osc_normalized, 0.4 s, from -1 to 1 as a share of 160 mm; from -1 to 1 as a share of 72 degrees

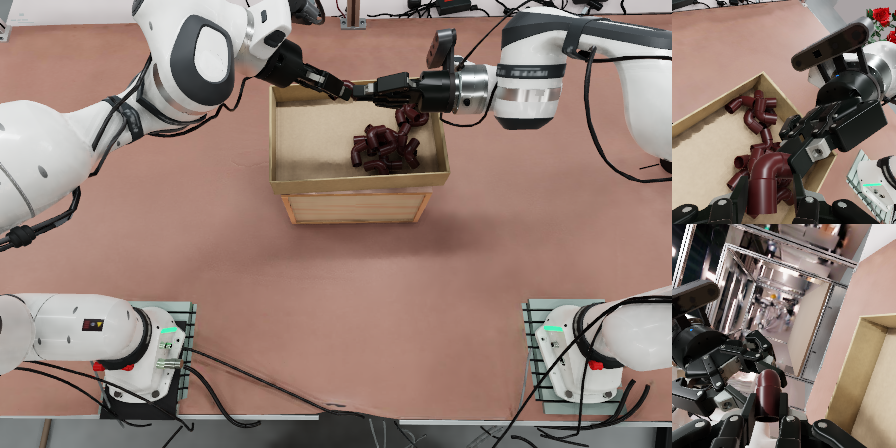R 420 2 403, 2 100 -3, 30 -4 -95, 23. L 419 41 410, 8 -70 -70, -63 -59 52, 41. Camera -55 34 1047, 32 2 -95, -1 -100 -2

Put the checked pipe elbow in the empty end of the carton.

[0.004, 0.000, -0.001, 0.000, 0.000, 0.000, 1.00, -0.002, 0.003, 0.005, 0.000, 0.000, 0.000, 0.08]
